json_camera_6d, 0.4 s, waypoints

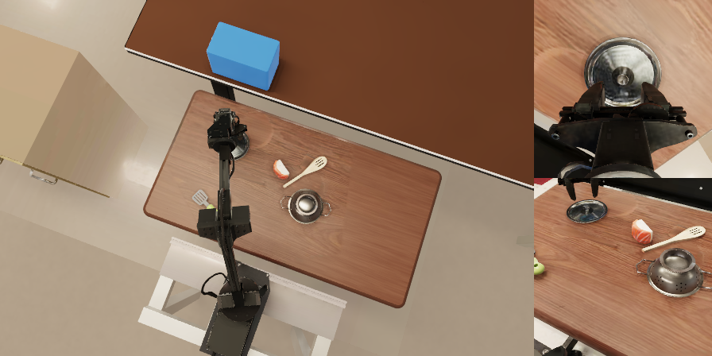R -101 -109 1069, 0 18 98, -94 33 -6, 38. Camera 1076, 0 -20 -98
{"arm": {"position": [-0.101, -0.109, 1.069], "rotation": [0.337, 0.926, -0.169, -0.941, 0.332, -0.057], "gripper": 0.038}}

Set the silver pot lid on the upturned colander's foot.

{"arm": {"position": [-0.099, -0.101, 1.101], "rotation": [0.349, 0.921, -0.171, -0.937, 0.344, -0.060], "gripper": 0.038}}
